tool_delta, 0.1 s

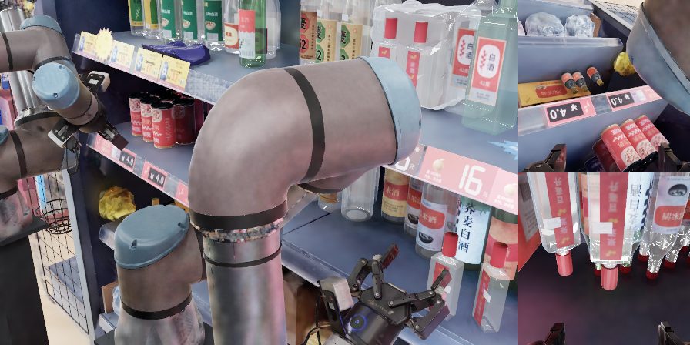R 246 460 722, 64 -54 55, -65 0 76, 87. L -356 448 1255, 8 59 80, -75 -50 44, 88. Camera 947, 0 40 92, 100 0 0

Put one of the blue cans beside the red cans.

R500500500 L499485487505475496500
